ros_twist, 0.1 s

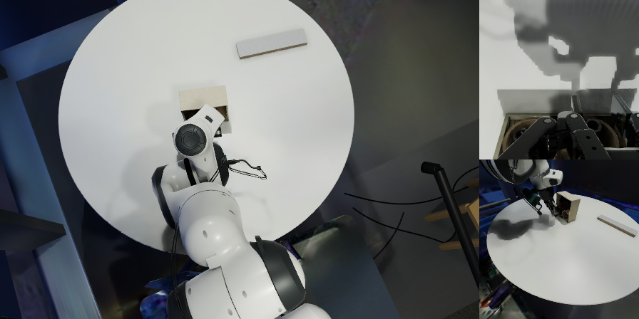R 610 -20 27, 35 -10 -93, 26 97 0, 34. Camera 203 19 1212, 23 -10 -97, -38 -92 0

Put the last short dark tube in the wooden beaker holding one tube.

twist: {linear: {x: 0.000, y: 0.000, z: 0.000}, angular: {x: 0.00, y: 0.00, z: 0.00}}
gripper: {position: 0.034}
